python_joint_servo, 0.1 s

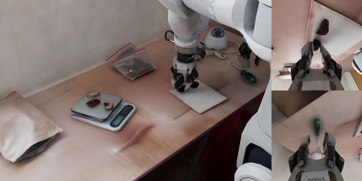R joints 34 -56 -75 -112 -91 -36 -11, 330 -266 59, -5 2 -100, 42 91 0, 45. L joints 3 -100 43 -56 -13 -17 -50, 428 -22 21, 0 0 -100, -97 -23 0, 22. Camera -253 815 732, 61 -56 -56, -67 -74 0
right.servo_j([0.592, -0.977, -1.313, -1.952, -1.590, -0.625, -0.188])
right.gripper.move(0.045)
left.servo_j([0.060, -1.751, 0.744, -0.978, -0.230, -0.290, -0.875])
left.gripper.move(0.022)

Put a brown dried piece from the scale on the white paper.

right.gripper.move(0.046)
left.servo_j([0.062, -1.752, 0.745, -0.975, -0.230, -0.290, -0.874])
left.gripper.move(0.036)
